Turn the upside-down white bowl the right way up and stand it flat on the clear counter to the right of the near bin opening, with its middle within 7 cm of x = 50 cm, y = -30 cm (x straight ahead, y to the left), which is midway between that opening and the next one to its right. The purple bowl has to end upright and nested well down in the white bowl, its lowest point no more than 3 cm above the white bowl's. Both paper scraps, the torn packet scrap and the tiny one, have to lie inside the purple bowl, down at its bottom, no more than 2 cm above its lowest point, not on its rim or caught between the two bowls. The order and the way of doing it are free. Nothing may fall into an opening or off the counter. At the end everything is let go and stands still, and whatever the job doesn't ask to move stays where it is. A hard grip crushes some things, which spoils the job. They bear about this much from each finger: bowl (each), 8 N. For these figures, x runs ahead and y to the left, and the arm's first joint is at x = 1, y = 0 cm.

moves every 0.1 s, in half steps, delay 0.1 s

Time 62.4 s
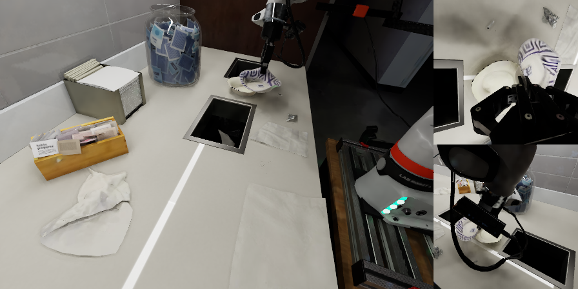C541 R551577448489589457487455411009e605465379

R469502556490540494500
R476502537489532495500
R483502523490524496500
R493500507490516496500
R499500497490510496500
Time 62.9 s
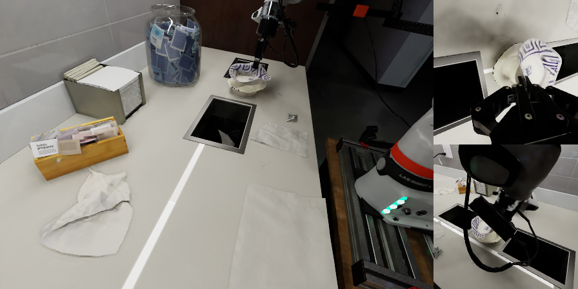C541 R545578460481589459470455416009e603470385

R501500491490508496500
R503500488490506496500
R504500486492506495500
R504500486492506495500
R503500488493504496500
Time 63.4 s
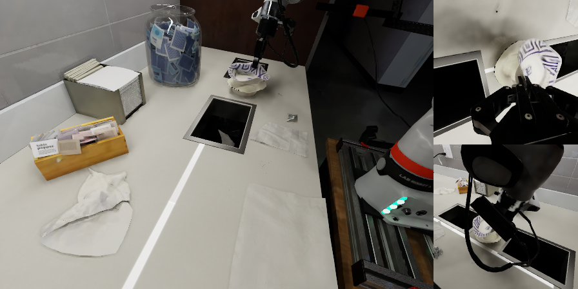C541 R545578460480589458467454418009e602471386

R503500492495502497500
R500500496
hold
hold
hold
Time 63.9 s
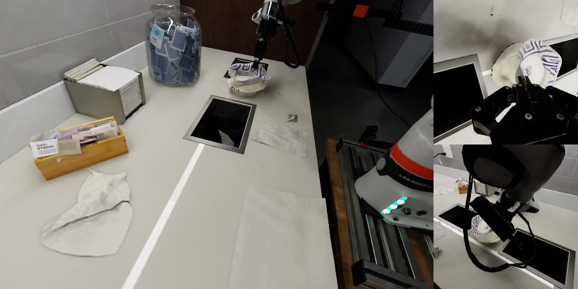C541 R545578459480588456465452420009e603472386

hold
hold
hold
hold
R502512497
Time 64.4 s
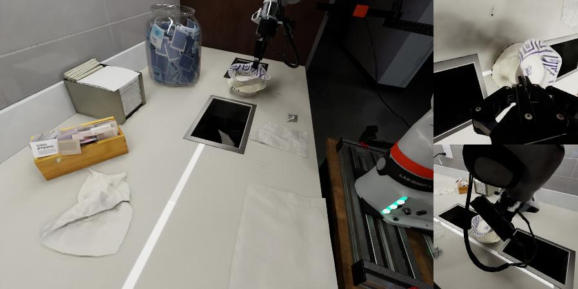C541 R545578459481588456465452419009e603472387

R502524494502498501500
R502536494
R502546494
R502546497
R501542498
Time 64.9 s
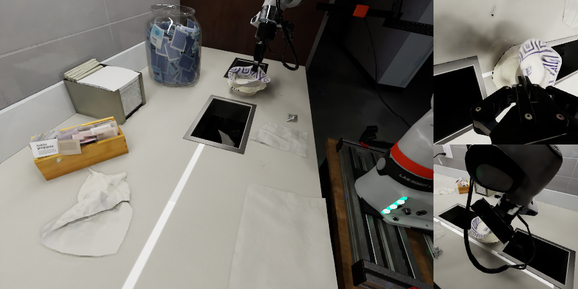C541 R545581458482587455465451420009e602473388

R501532498505498503500
R500526500505498503500
R500518500505498503500
R502514501507498504500
R502510501507498504500
